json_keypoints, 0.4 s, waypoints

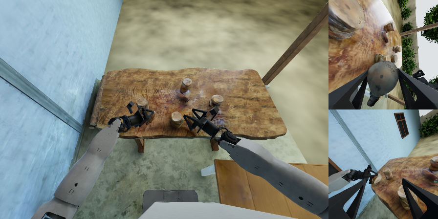R 503 -69 259, 67 74 2, 66 -58 -47, 89. L 549 150 156, 55 -69 -48, 5 -54 84, 70. Head 0 58. Camera 161 60 849, 53 0 -85, 1 -100 0
{"right": {"points": [422.6, -158.3, 256.5, 466.7, -37.3, 284.3, 538.6, -100.5, 233.2]}, "left": {"points": [483.3, 232.2, 213.5, 551.2, 125.4, 193.7, 546.8, 174.4, 118.4]}, "head": [0.000, 1.016]}

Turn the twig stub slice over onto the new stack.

{"right": {"points": [447.2, -113.1, 220.2, 468.9, -0.8, 285.9, 556.5, -40.4, 233.0]}, "left": {"points": [482.7, 202.8, 216.5, 541.6, 96.0, 227.8, 539.7, 101.3, 178.5]}}
